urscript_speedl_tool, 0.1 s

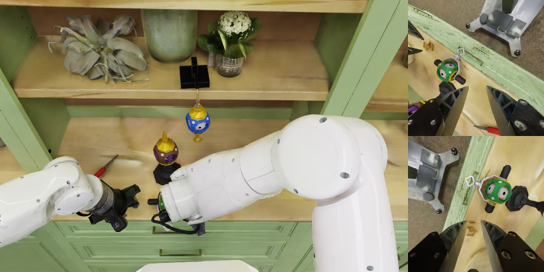R -9 833 428, 1 93 37, -37 -34 86, 28. L -194 830 423, 25 92 28, -81 36 -47, 34. Camera 909, 2 76 65, 100 -2 0

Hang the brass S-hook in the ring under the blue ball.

speedl(in_tool([-0.032, 0.005, -0.010, 0.31, -0.08, -0.30]), a=5) # right
rq_move(176) # right
speedl(in_tool([0.017, 0.013, -0.019, -0.14, -0.33, 0.62]), a=5) # left
rq_move(153) # left
